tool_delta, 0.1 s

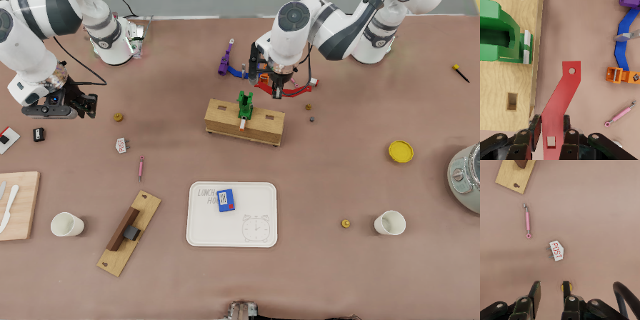R -473 787 427, 0 100 0, -100 0 0, 26. L 103 866 547, -2 100 8, 10 -8 99, 26. Camera 1050, -2 94 33, 100 2 0

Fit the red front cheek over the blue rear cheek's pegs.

R500500500500500500501 L544555512503497504475
